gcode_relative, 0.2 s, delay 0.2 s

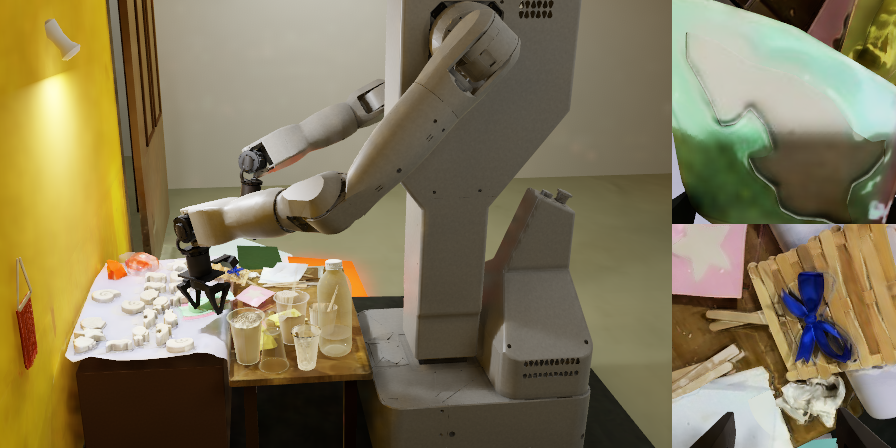R 478 -380 154, 13 23 -96, 88 -48 0, 47. L 576 -30 102, -13 5 -99, -68 73 12, 81. Base. Camera 449 1697 940, -10 -93 -34, -99 11 0

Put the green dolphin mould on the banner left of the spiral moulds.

T1 G91 G1 X0.0 Y0.0 Z0.0 A0.0 B0.0 C0.0 S48.0
T2 G91 G1 X15.5 Y23.3 Z-16.9 A0.7 B-0.2 C4.0 S44.1
M100 (base) 0.0 0.0 0.1
